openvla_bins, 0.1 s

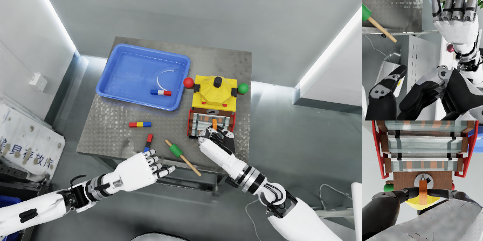R 100 19 711, 2 -80 60, -100 -1 1, 10, tips -5 122 207, -5 149 201, -15 117 145, -33 120 143, -51 125 142. L -32 131 639, 85 27 46, 53 -28 -80, 42, tips 86 94 178, 88 165 183, 74 120 126, 90 120 117, 107 125 111. Camera 799, 0 -41 -91

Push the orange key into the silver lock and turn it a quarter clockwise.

128 128 128 128 128 128 0 128 128 128 128 128 128 128 128 128 128 128 128 128 128 128 128 128 128 128 128 128 115 128 128 128 128 128 128 128 128 128 128 128 128 128 128 128
